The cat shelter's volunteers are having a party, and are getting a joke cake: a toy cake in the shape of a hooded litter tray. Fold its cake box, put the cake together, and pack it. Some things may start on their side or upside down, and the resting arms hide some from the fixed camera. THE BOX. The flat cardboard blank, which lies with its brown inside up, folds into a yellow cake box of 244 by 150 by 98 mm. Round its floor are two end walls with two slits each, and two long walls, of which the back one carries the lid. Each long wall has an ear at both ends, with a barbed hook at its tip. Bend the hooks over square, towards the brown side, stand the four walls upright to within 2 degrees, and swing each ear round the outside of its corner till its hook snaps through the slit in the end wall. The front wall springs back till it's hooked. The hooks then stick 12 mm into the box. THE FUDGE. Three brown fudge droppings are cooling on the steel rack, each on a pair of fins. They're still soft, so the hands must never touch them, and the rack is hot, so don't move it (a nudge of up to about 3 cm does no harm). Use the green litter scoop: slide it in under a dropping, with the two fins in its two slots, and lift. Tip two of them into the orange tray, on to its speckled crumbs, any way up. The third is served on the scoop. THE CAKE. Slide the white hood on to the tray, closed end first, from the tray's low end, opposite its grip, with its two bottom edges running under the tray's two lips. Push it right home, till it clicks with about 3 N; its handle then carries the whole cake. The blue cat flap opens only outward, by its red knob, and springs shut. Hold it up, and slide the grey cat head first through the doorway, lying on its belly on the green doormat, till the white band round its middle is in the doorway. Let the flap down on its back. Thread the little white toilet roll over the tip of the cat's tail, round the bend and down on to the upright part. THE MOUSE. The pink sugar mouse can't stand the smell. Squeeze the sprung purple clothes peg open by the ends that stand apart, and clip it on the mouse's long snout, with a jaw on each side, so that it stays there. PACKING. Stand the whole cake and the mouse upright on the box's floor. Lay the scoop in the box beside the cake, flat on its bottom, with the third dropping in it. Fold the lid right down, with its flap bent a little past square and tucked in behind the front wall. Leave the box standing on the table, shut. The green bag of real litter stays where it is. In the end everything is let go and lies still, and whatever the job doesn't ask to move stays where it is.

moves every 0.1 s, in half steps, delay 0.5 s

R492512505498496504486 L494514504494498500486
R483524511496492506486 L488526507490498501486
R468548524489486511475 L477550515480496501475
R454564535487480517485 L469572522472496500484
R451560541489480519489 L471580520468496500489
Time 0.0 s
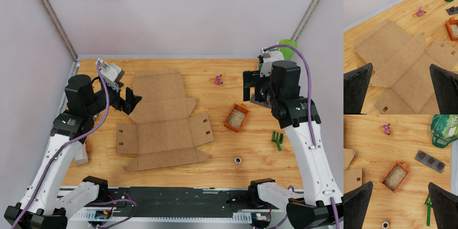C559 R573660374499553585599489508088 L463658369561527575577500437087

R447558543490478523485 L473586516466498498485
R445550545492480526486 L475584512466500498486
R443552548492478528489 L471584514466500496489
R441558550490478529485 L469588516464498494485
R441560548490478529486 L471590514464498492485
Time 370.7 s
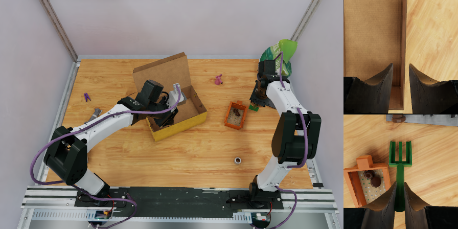C559 R592717390522589539589498455013 L498706365566571526542495409023

R496476506514506497490
R496480506512506497490
R496482506510504497490
R498486506508504499490
R499490508506504498490
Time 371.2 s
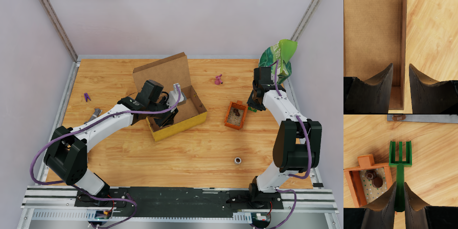C559 R591718389527584546588498452013 L498706365566571526542495409023

R499492508506504498490
R499494510506502498490
R497496510
R499496510
R500494506
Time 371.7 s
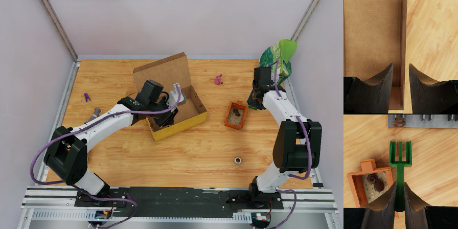C559 R591717390528582549587499451013 L498706365566571526542495409023

R498492504
R498490504
R498490504
R498490504
R498490504
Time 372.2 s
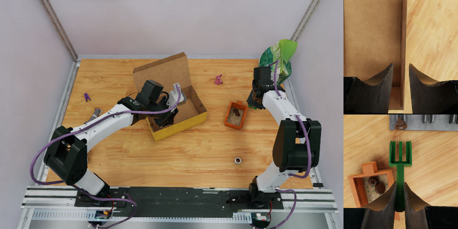C559 R591717392528582550587500451013 L498706365566571526542495409023

R498490504
R500490504
R498490502
R500492502
R498492502
R498492502
R498492502
R498492502
R498492500
R498492502
R498492502
R498492502
R498492502
R498492502
R498492500
R500492500
R500492500
R500494500
R498492500
R500492500
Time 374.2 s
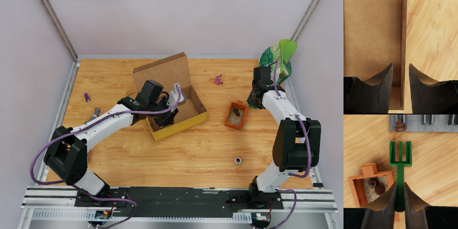C559 R592717392529581550587499450013 L498706365566571526542495409023

R500494500
R500494500
R498494500
R498494500
R498494500
R500494500
R500494500
R500494500
R498494500
R498494500
R498494500
R500494500
R500494502
R500494502
R502494506
R503494510
R505494514
R505494518
R505496520
R505502518
R505508512
R505510508
R506510506
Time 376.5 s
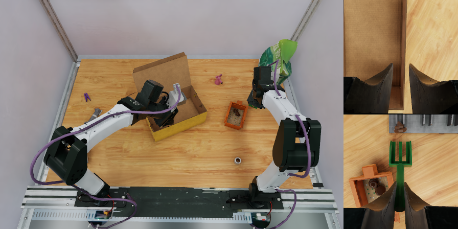C559 R592716393530581551586500450013 L498706365566571526542495409023

R506508506
R506508504
R506508504
R506510504
R506508504
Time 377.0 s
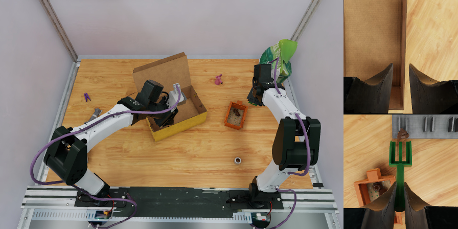C559 R592715395530580552586501450013 L498706365566571526542495409023

R506508504
R506508504
R506508502
R506510502
R504510502
R504508500
R504506500
R504506500
R504506500
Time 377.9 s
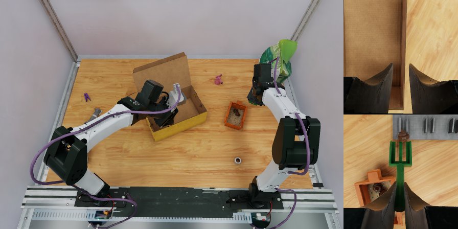C559 R592715396530580552586501450013 L498706365566571526542495409023

R504506500
R504506500
R506506500
R504506500
R504504500
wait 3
R502504502
R504504502
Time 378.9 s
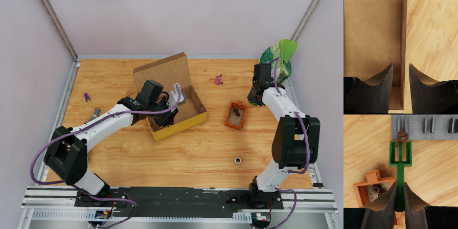C559 R592716396530580551586500449013 L498706365566571526542495409023

R504504502
R502504504
R502504506
R502506506
R502508504
R502508506
R500508506
R499508508
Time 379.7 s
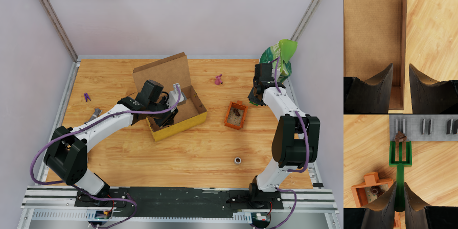C559 R593717396531581551586500449013 L498706365566571526542495409023

R499506508
R499504508
R500504506
R500504506
R500504506
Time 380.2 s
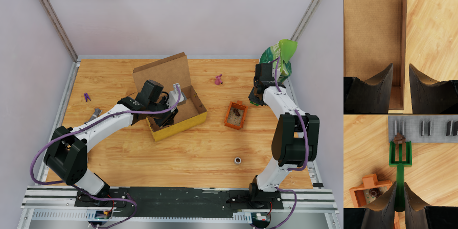C559 R594718397531581550586499449013 L498706365566571526542495409023

R500504504
R498504502
R498504502
R498504502
R498504502
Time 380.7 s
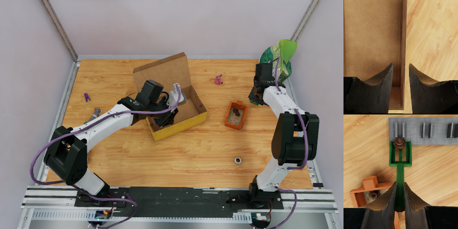C559 R595718398530581551586500449013 L498706365566571526542495409023

R496504502
R498504502
R496504502
R496504500
R496504500
R496504500
R496504500
R496504500
R496504500
R498504500
R498504498
R498504498
R500504498
R500504500
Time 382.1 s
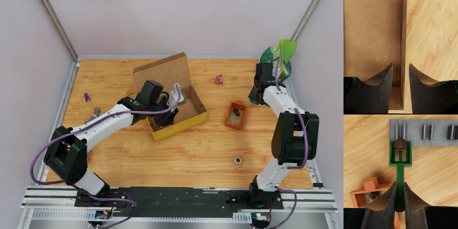C559 R595718398530580551586500449013 L498706365566571526542495409023

R502502502
R504502504
R506502506500500500490
R507502509
R506504506502500498490
R506504506504502496490
R502506500506502494490
R502508498510502493490
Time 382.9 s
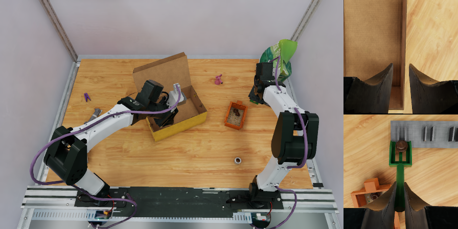C559 R595718399529580552587500450013 L498706365566571526542495409023

R498510494513502491490
R495508488513500491490
R493508482513500491490
R495506480513502489490
R493506480513502487490
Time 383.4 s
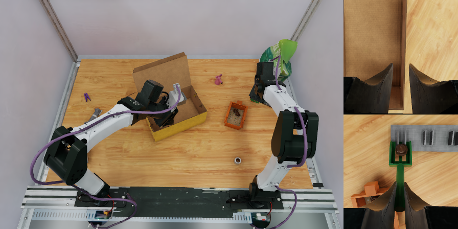C559 R596718401531579554587501450013 L498706365566571526542495409023

R493506480513502487490
R493504480513502487490
R493500480515502487490
R493498480515502485490
R493496478517502485490
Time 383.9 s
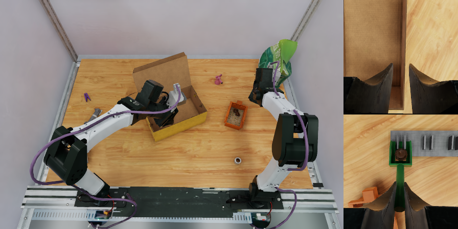C559 R596720401533573560586502450013 L498706365566571526542495409023

R493494480519502485490
R493492482521502485490
R495488484521502485490
R495486488523504485490
R495482488525504486490
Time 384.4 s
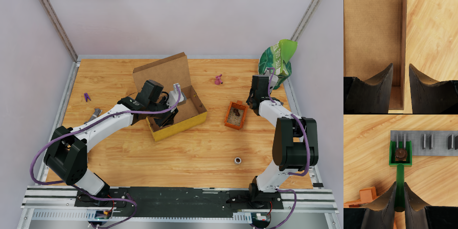C559 R595722399537565566587501450013 L498706365566571526542495409023

R495478488525504484490
R497472488527504484490
R499466490529504484490
R501462492529504486490
R500458494531504486490
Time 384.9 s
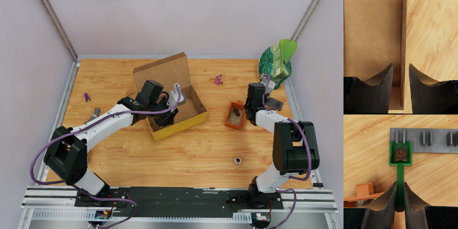C559 R594724396541556572587500451013 L498706365566571526542495409023

R500460496527504488490
R500462496525506490490
R500464498518506493490
R500470496514506495490
R500476494510504497490
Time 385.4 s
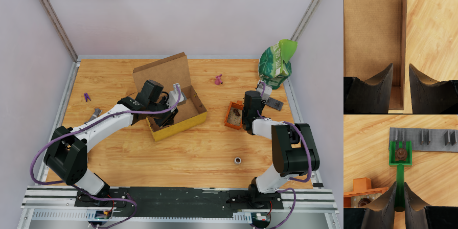C559 R593725394544547576587498451013 L498706365566571526542495409023

R499478492510504497490
R499480492508502497490
R499482492508504497490
R499482492508502497490
R499484490508504499490
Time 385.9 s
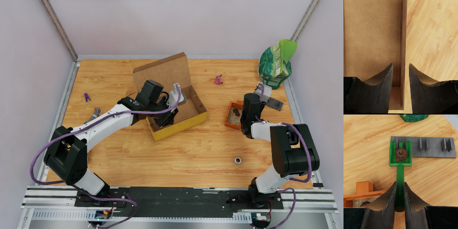C559 R593723395546540579587499451013 L498706365566571526542495409023

R497484490506502498490
R497486490506504498490
R497486490506504498490
R497486490506504498490
R497486490506502498490
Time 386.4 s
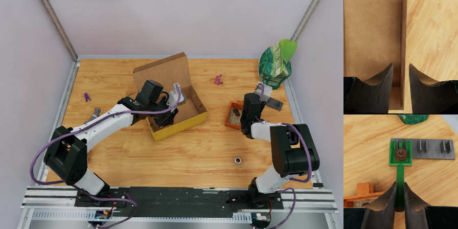C559 R593722395546539580587499451013 L498706365566571526542495409023

R499486490506502498490
R499486492506502498490
R500486494506504498490
R500486494506502498490
R498488494
R498488494
R498488494
